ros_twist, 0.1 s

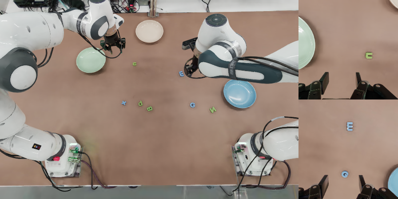R 349 -202 238, -4 -3 -100, 35 -94 2, 57. L 537 232 166, -1 -2 -100, 10 -100 2, 50. Camera -89 30 1057, 34 1 -94, -1 -100 -1

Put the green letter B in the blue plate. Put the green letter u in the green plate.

right_twist: {linear: {x: -0.108, y: 0.221, z: -0.147}, angular: {x: 0.04, y: -0.05, z: 0.19}}
right_gripper: {position: 0.057}
left_twist: {linear: {x: 0.000, y: -0.164, z: -0.193}, angular: {x: 0.03, y: 0.01, z: -0.01}}
left_gripper: {position: 0.050}
